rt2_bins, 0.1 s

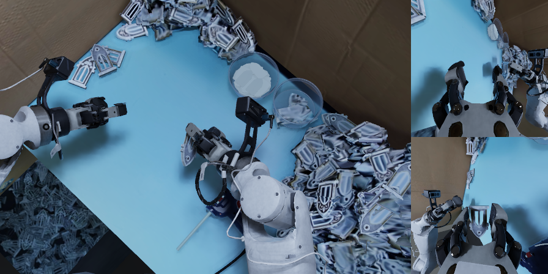R 472 104 125, 45 75 -48, 14 -59 -79, 48. L 451 286 128, 66 -53 -53, 1 -70 71, 59. Camera 202 -20 1022, 28 11 -95, 37 -93 0

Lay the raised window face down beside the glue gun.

0 130 127 123 115 126 129 244 132 136 124 142 127 128 127
